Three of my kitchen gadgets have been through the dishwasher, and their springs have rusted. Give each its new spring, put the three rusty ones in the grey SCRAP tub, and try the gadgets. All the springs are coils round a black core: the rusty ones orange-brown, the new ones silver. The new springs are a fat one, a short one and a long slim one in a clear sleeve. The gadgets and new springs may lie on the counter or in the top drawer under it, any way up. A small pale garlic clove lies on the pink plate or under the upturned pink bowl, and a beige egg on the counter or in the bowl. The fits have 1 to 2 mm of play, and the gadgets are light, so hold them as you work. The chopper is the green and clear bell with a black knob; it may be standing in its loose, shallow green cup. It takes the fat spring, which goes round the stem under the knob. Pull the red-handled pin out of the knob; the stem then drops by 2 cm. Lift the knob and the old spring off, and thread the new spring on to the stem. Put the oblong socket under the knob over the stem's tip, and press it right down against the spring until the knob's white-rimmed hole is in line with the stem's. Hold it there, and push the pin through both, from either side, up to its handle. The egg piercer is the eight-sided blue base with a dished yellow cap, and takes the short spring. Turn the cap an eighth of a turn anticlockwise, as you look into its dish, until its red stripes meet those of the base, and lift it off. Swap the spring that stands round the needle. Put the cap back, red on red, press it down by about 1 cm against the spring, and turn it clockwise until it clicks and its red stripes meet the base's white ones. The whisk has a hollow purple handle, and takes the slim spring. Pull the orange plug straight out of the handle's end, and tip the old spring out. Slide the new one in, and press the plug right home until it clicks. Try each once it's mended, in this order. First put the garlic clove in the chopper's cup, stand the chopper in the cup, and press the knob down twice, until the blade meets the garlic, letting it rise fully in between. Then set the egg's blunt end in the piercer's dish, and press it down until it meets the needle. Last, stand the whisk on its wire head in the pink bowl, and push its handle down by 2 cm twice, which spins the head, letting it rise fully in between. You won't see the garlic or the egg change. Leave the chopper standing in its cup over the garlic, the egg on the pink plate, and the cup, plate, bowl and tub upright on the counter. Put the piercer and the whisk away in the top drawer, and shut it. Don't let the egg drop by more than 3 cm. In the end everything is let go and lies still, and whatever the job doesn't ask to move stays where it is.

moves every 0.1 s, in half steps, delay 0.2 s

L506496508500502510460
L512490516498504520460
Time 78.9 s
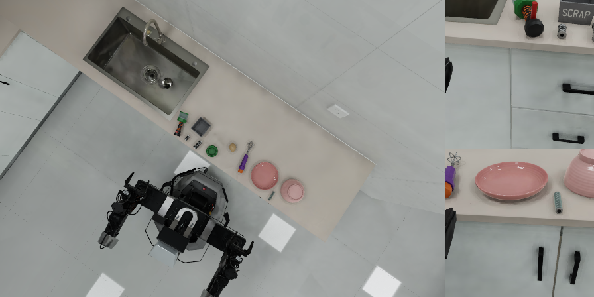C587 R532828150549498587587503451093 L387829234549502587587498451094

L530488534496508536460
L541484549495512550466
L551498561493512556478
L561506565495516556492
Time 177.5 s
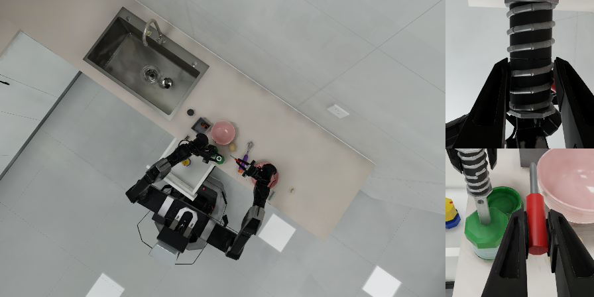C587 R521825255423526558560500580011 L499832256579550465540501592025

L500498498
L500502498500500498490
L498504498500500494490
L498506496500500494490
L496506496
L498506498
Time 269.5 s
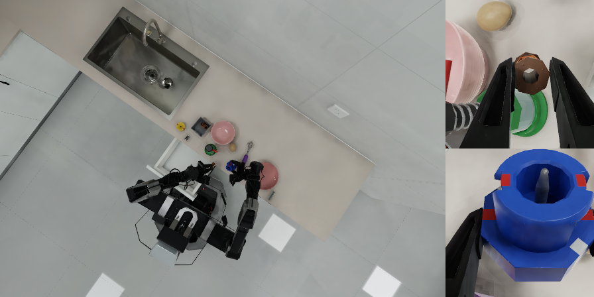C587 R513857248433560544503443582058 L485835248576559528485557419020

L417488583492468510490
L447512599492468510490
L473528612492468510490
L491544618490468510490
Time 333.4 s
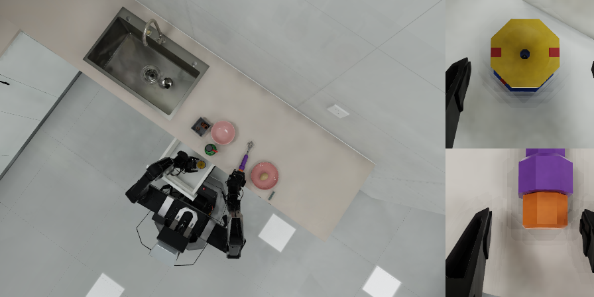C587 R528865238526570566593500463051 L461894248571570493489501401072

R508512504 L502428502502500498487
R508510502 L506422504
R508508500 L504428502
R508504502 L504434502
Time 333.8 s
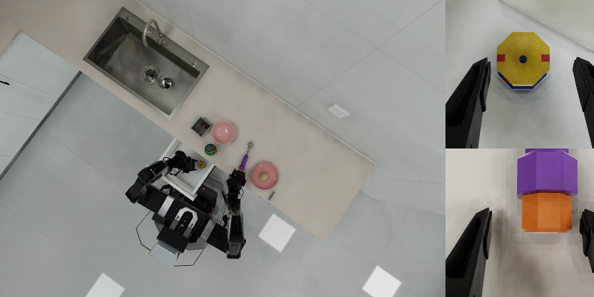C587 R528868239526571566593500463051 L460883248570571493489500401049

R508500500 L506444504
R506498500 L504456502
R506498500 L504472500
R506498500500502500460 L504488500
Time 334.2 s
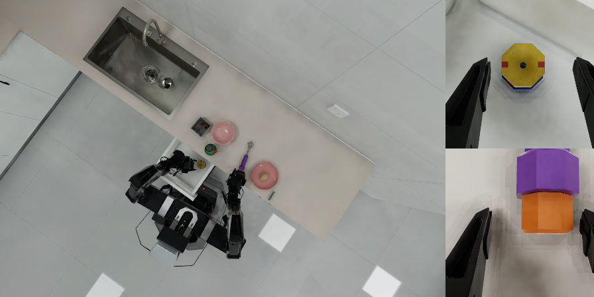C587 R529868239526571566593500463051 L460872248571570493489501401049

R506498500500502500460 L502496500
R506498500500502500463
R506498500500502500473
R506500500500502500473
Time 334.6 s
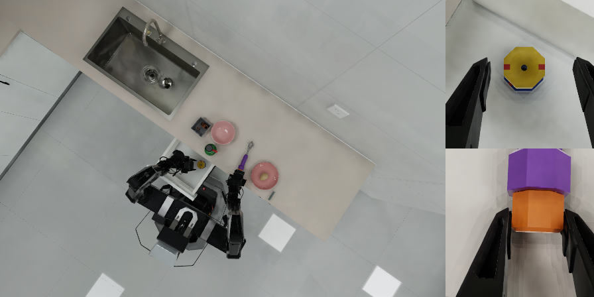C587 R529869239526571566593500463028 L460870248571570493489501401049

R506500500500502500473
R506488500
R506480502
R506474502
R506478506
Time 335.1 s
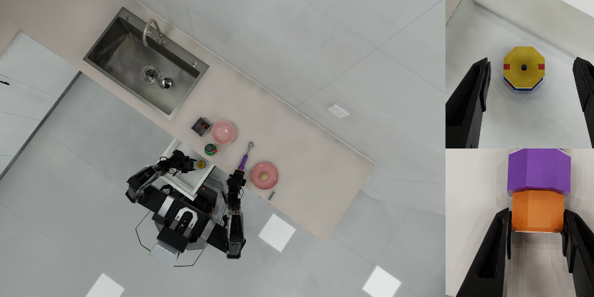C587 R529868238526572565593499463028 L460870248571570493489501401049

R506478504
R506478504
R506474506
R506472508
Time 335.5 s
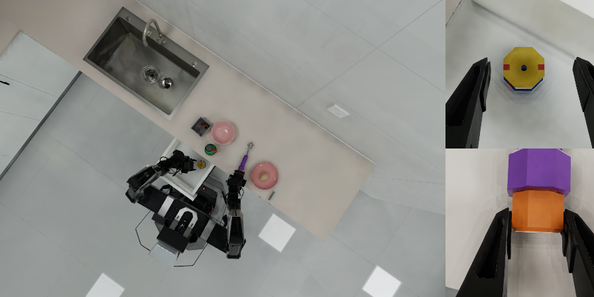C587 R529866238526572564593499463028 L460870248571570493489501401049

R506476506
R506482506
R506486506
R506490504
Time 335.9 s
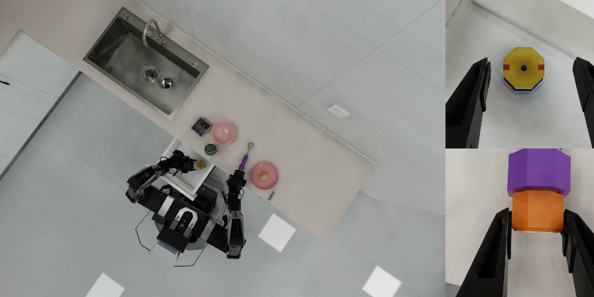C587 R529864238526572564593499463028 L460870248571570493489501401049

R506490504
R506490504
R506490504
R506490504
R506492504
R504494504
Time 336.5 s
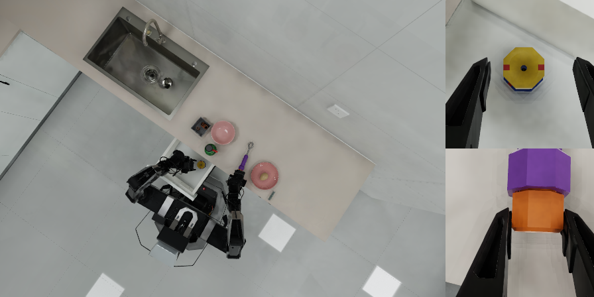C587 R529863238526572564593499463028 L460870248571570493489501401049

R502496502
hold
hold
hold
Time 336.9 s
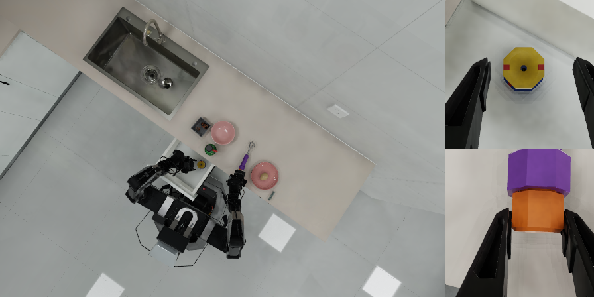C587 R529862238526571565593499463028 L460870248571570493489501401049

hold
R502492500498496508490 L512496502506502498500
R504482498496494518490 L522492506514506494500
R510462496490488532490 L546482511530514488500
R510446494485482544490 L562476515542518485500
R518440492489484548490 L572468509548520481500
R518444490491486550490 L574466505548520479500
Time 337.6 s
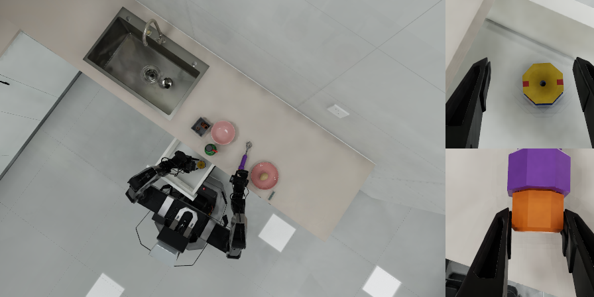C587 R528859237507579561594514470028 L466867250575567499484517403049

R516464482493488552490 L576462499548518479500
R516478480495490554490 L576460497548516479500
R516490478495494546490 L588462491548516477500
R514498480496496538490 L598468489546514477500
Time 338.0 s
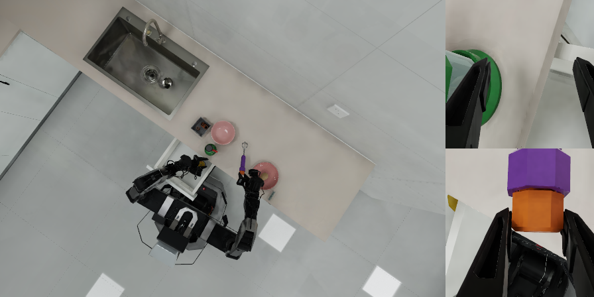C587 R530848235470577557586548480028 L481859251584553510477552418049

R506500486498496526490 L608478481542512479500
R504500492498498516490 L614480475542510477500
R500502496498498508490 L614482461540508474500
R498504498 L609484453538508474500
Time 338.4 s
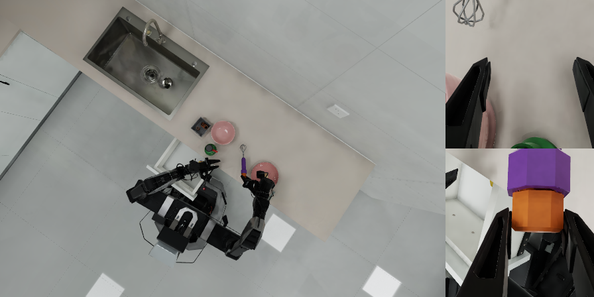C587 R532847232452569554573566482028 L500852250592534517482579442049

R498504498 L589488449532506476500
R498502498 L573490455526504478500
R498502498 L546496467518502486500
R496504498 L528498478510500490500
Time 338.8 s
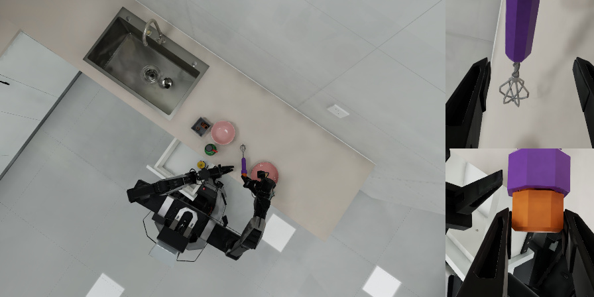C587 R532846232450568554572567482028 L520848242597513520495594465049

R496504498 L512500492504500496500
R496504498 L504498500
R496504498
R496504498
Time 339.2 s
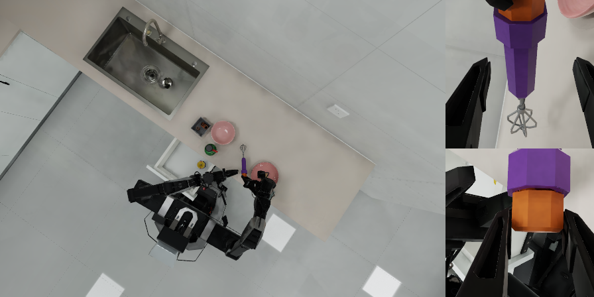C587 R532846232450568554572567482028 L525848238598506519500596471049

R496504498
R498504498
hold
hold
hold
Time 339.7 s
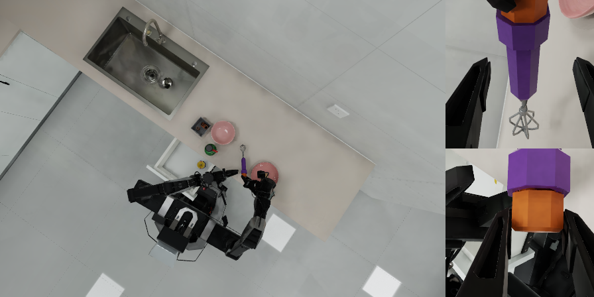C587 R532847232450568554572567482028 L525848238598506519500596471049

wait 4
L510502504
L518502510498502500500
L528502514
L528508518496500502500
L526506514
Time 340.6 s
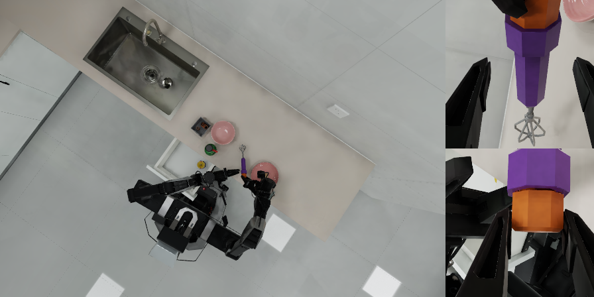C587 R532847232450568553571568482028 L528847239598506519500596471049

L520504510
L514502506
L512504504498502500500
L512504504
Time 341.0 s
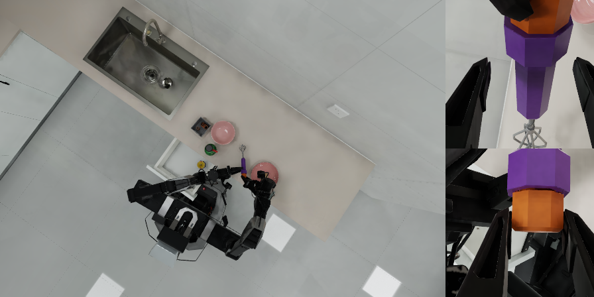C587 R532847232450568553571568482028 L532847241598507519499596470049

L512506508
L514506508
L510506504
L506504502
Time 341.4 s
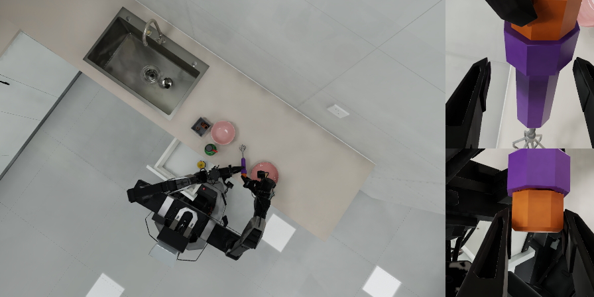C587 R532847232450568553571568482028 L534848243598507518499595470049

L504502500500500500460
L502502500500500500460
L500504500498500500466
L500500500498500500476
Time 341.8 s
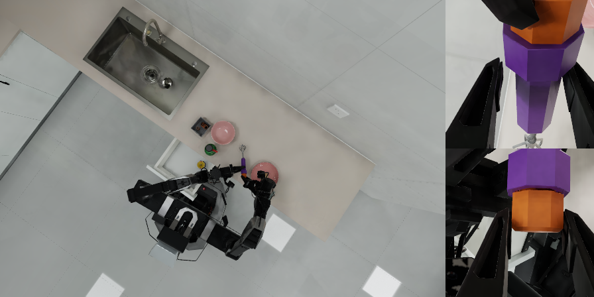C587 R532847232449568554571568482028 L536848243598507518499595470030

L500498500500500500476
L500500500500500500476
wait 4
R500498496 L500500502
R500498492 L500500504
R498494484 L500502510
R498492478 L500504518
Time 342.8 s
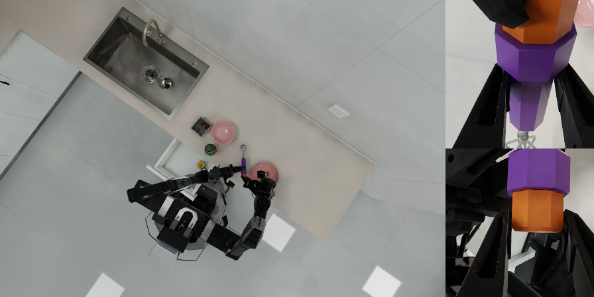C587 R532847231449568554571568482028 L536849243598507518499595469025

R498492474 L500506526
R496494472 L496510536500494500490
R496496478 L496510532
R498494484 L500500514
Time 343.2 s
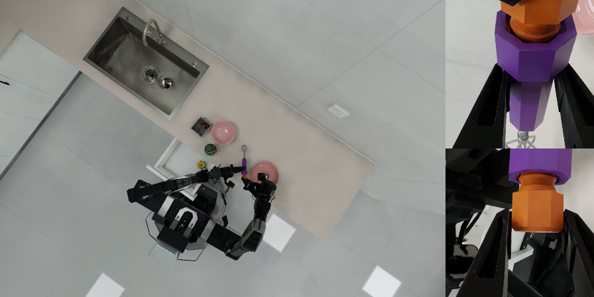C587 R532846228450568554572567482028 L536849244598507517498595469025

R498494486 L502492504
R498494484 L502494506
R498496488 L502496506
R498498490 L500496506
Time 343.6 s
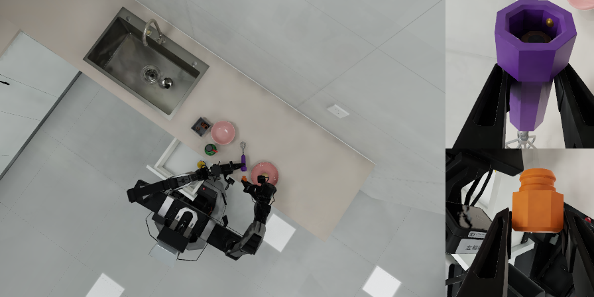C587 R532845225450568554572567482028 L536851248598508518498595469025

R498498490 L500496504
R498500494 L500496502
R500500496 L502494502
L502494500
